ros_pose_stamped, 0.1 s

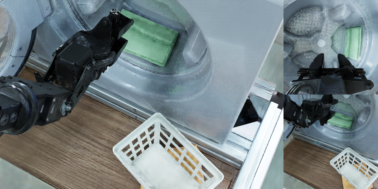R 329 14 221, 94 3 -34, -34 8 -94, 25. Camera 32 -182 679, 43 23 -87, 48 -88 0
pose: {position: {x: 0.3293, y: 0.0142, z: 0.2213}, orientation: {x: -0.561, y: 0.595, z: -0.382, w: 0.431}}
gripper: {position: 0.0254}

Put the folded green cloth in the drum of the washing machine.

pose: {position: {x: 0.3024, y: 0.0148, z: 0.2237}, orientation: {x: -0.566, y: 0.589, z: -0.382, w: 0.433}}
gripper: {position: 0.0256}
